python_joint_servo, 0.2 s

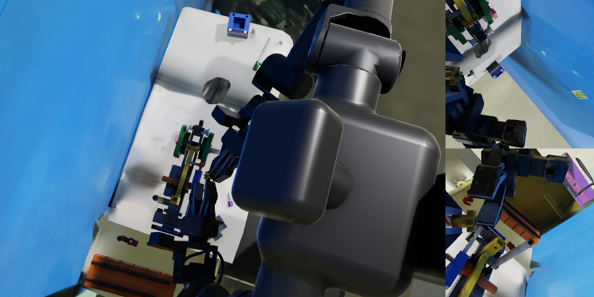R joints 0 -66 67 -131 -55 -2 -2, 178 -17 148, 32 87 -38, 69 -49 -53, 15. L joints 35 32 -9 -129 46 33 -41, 197 26 172, 22 -97 -13, -63 -24 74, 36. Camera 124 99 1150, 6 -18 -98, -95 -32 0
right.servo_j([-0.003, -1.146, 1.162, -2.290, -0.965, -0.037, -0.042])
right.gripper.move(0.015)
left.servo_j([0.611, 0.556, -0.153, -2.249, 0.797, 0.582, -0.718])
left.gripper.move(0.036)

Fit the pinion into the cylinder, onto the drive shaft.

right.gripper.move(0.000)
left.servo_j([0.667, 0.594, -0.082, -2.294, 0.844, 0.587, -0.724])
left.gripper.move(0.038)
